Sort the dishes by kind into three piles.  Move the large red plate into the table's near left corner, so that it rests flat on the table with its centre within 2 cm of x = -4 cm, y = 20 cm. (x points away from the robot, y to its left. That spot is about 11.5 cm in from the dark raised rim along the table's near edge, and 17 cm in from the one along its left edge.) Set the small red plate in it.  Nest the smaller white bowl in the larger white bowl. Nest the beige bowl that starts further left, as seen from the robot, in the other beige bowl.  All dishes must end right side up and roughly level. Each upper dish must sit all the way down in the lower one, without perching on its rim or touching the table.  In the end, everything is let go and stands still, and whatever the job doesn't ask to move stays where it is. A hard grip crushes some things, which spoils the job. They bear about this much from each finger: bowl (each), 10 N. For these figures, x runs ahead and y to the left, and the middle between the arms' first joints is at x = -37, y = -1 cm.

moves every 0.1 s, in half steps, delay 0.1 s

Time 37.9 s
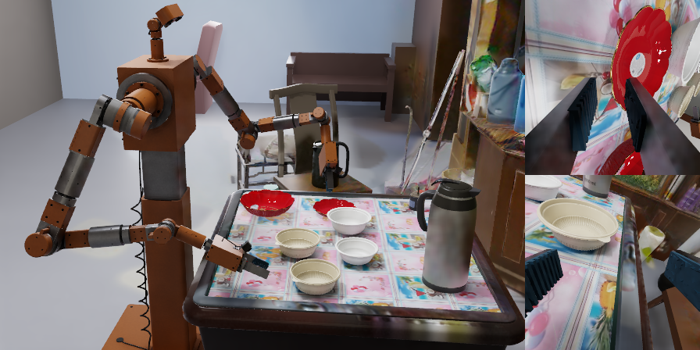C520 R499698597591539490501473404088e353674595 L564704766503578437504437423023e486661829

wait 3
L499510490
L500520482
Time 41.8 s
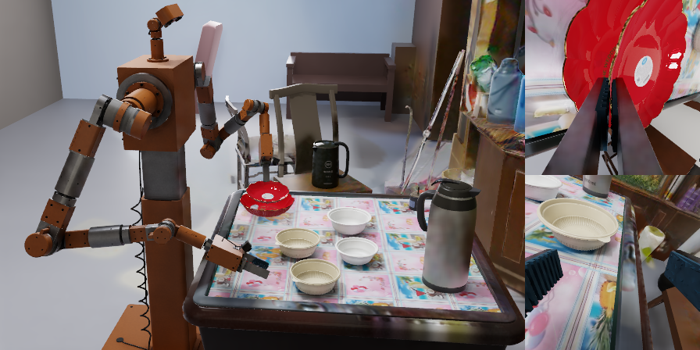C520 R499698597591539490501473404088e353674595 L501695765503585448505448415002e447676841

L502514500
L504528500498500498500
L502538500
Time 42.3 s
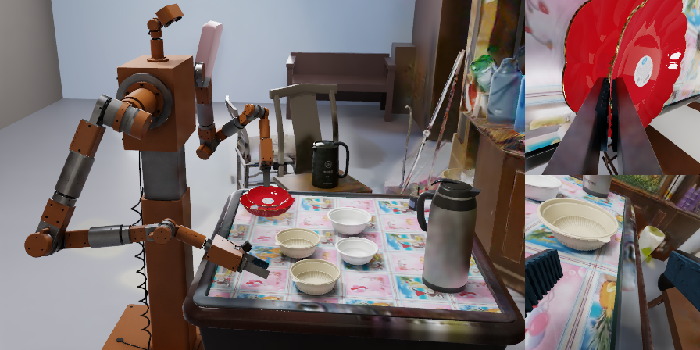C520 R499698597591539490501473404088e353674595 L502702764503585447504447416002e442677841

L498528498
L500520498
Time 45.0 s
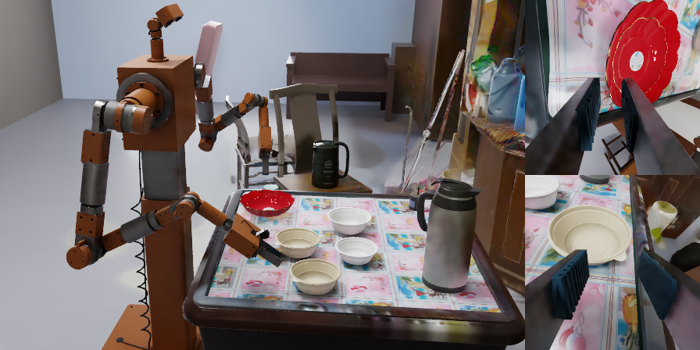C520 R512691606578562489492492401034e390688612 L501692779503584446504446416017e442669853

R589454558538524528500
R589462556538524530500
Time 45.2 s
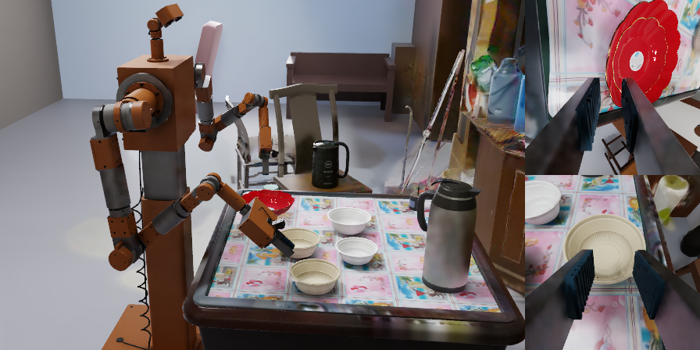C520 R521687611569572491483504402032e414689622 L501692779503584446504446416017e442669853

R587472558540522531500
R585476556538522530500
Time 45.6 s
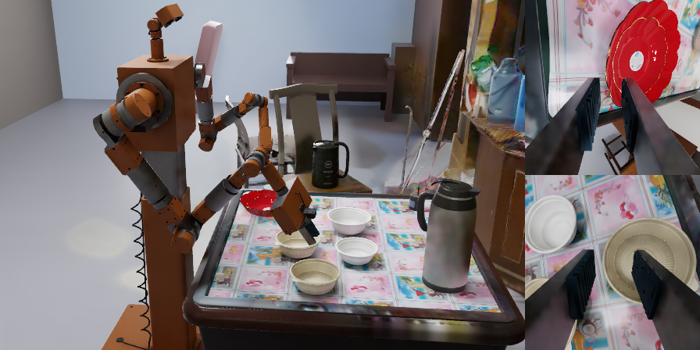C520 R538685623548588504462525411031e449676634 L501692779503584446504446416017e442669853

R585512558536520532500
R584526559536520532500
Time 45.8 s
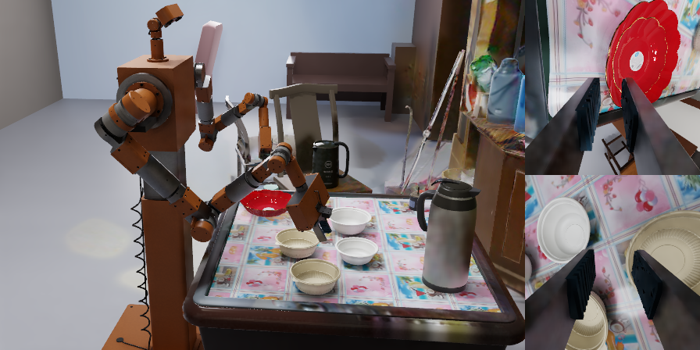C520 R547687629538592513452531418031e461668637 L501692779503584446504446416017e442669853

R566538547529516525500
R550544534522512519500
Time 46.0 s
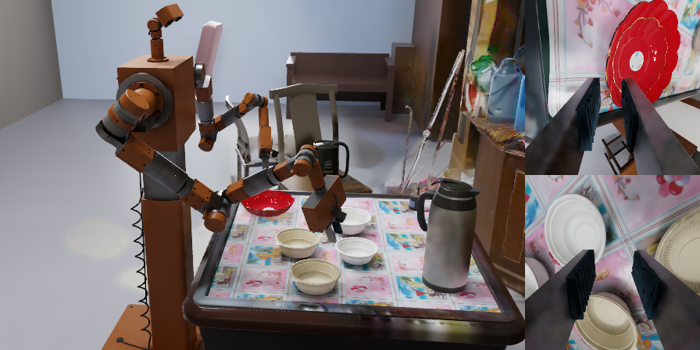C520 R554690634530593521444535425031e468662637 L501692779503584446504446416017e442669853

R529538521514508514500
R516526512507504507500
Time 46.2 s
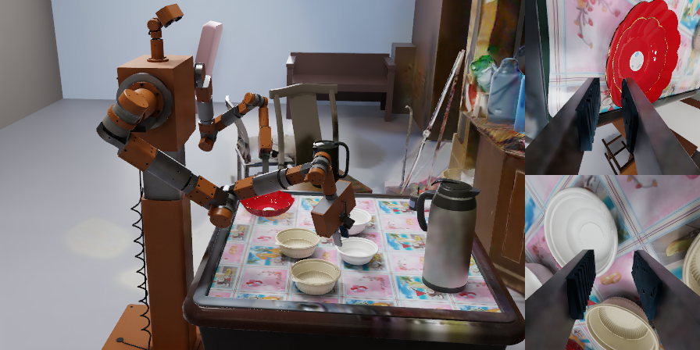C520 R557696637525593526439536429031e471659637 L501692779503584446504446416017e442669853

R507514505
R500504502
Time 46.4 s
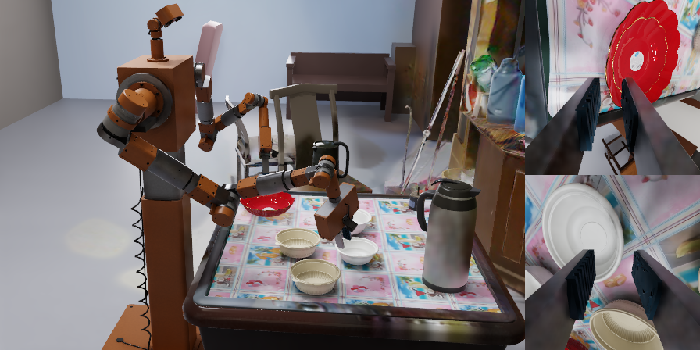C520 R558697638524593527438536430031e471659637 L501692779503584446504446416017e442669853

hold
hold
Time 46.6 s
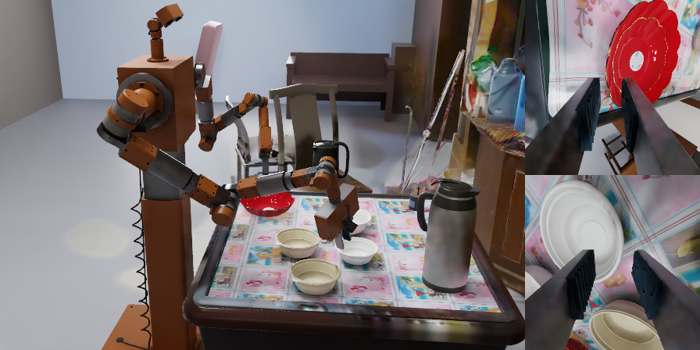C520 R558697638524593527438536430031e471659637 L501692779503584446504446416017e442669853

R502512496
R503526494502500502500
R504532498
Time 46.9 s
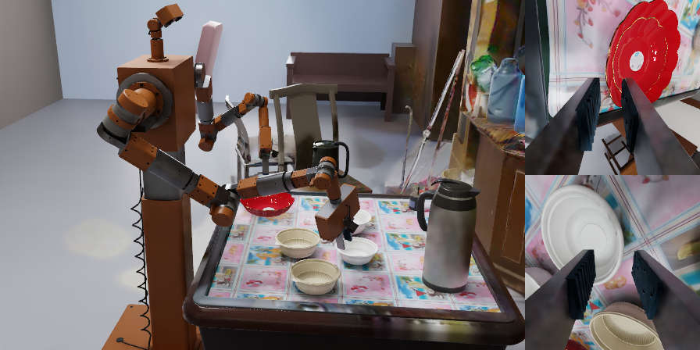C520 R559699637524593527438536431031e471659636 L501692779503584446504446416017e442669853

R504536502
R505532505
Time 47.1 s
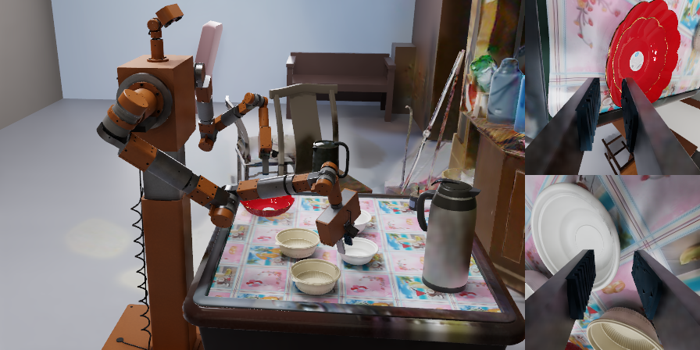C520 R559703637524593527438537431031e471659636 L501692779503584446504446416017e442669853

R505526505
R504516503
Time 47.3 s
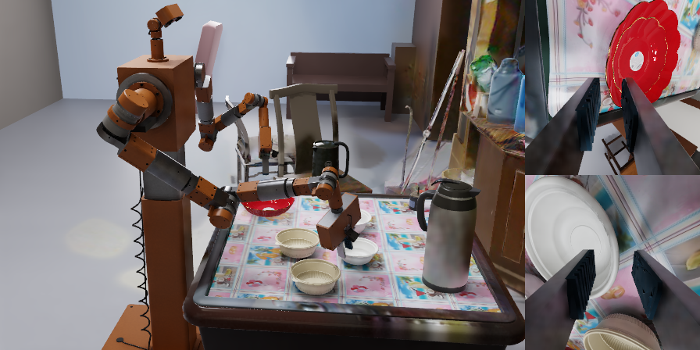C520 R560706638524593527438537431031e470660636 L501692779503584446504446416017e442669853

R502512504
R500506502
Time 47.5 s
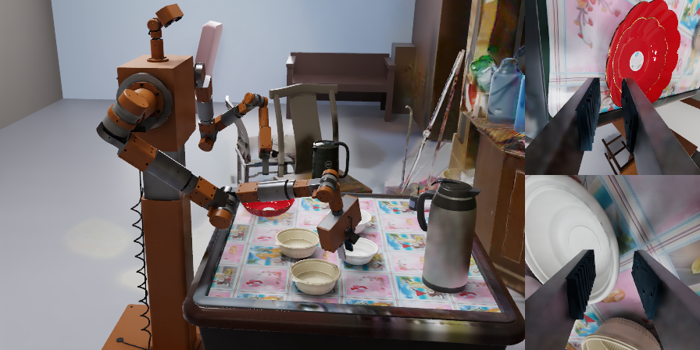C520 R560707638524593527438536431031e470660636 L501692779503584446504446416017e442669853

hold
hold
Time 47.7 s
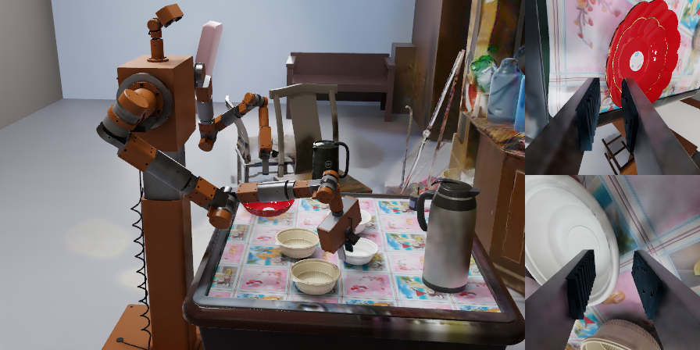C520 R560707638524593527438536431031e470660636 L501692779503584446504446416017e442669853

hold
R500500500500502500476
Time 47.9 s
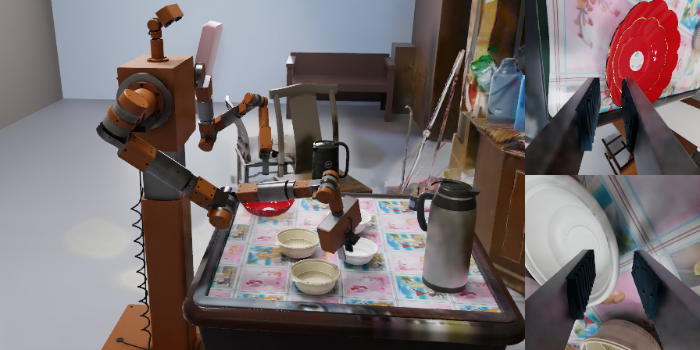C520 R560707638524593527438536431031e470660636 L501692779503584446504446416017e442669853

R500500500500502500476
R500500500500500500485
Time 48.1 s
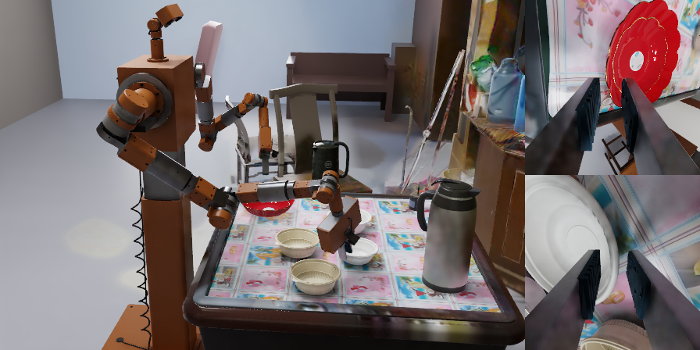C520 R560707638524593528438536431010e470660636 L501692779503584446504446416017e442669853

hold
hold
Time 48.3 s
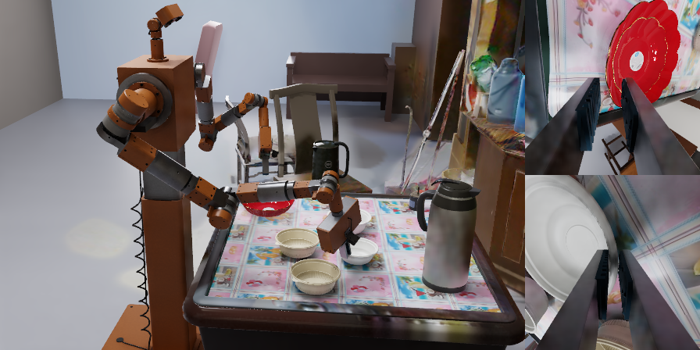C520 R560707638524593528438536431008e470660636 L501692779503584446504446416017e442669853

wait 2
R501482506
R502464514
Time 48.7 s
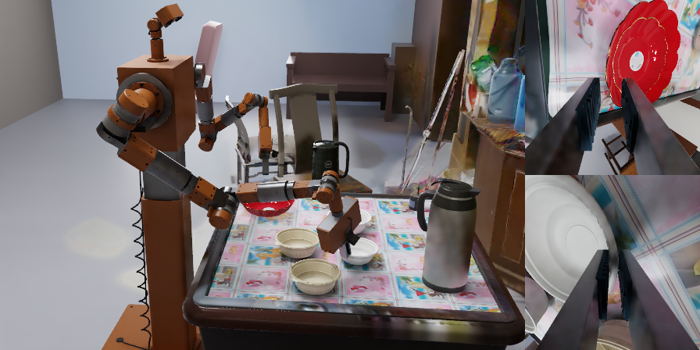C520 R560707638524593527437536431008e470660636 L501692779503584446504446416017e442669853

R503448546
R505438574
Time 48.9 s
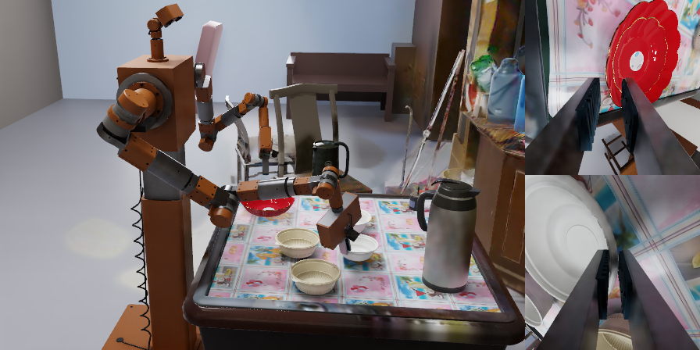C520 R560702642524593527437536431008e471658639 L501692779503584446504446416017e442669853

R508446600
R509456610
